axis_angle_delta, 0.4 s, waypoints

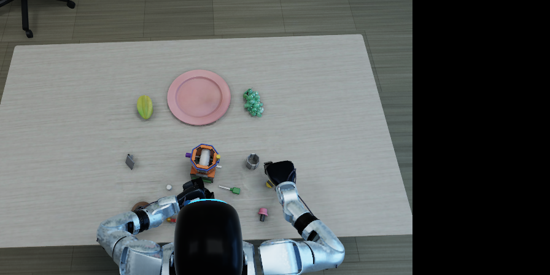R 254 -224 35, -11 25 -96, 94 35 -1, 45, tips -52 56 120, -53 109 128, -62 41 42. L 237 26 43, 69 -17 -70, -22 -98 3, 14, tips 5 77 130, 4 95 127, 45 43 58. Camera -10 0 1082, 38 0 -92, -4 -100 -1

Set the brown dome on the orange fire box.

right position: 0.0 0.0 0.0; rotation: -0.98 0.04 -0.19 0.1; gripper: 4.2; thumb: 0.0 0.0 0.0; index: 0.0 0.0 0.0
left position: -2.3 2.5 2.4; rotation: -0.17 0.74 0.65 7.1; gripper: 4.9; thumb: 0.1 -0.9 0.2; index: 0.2 0.7 0.2
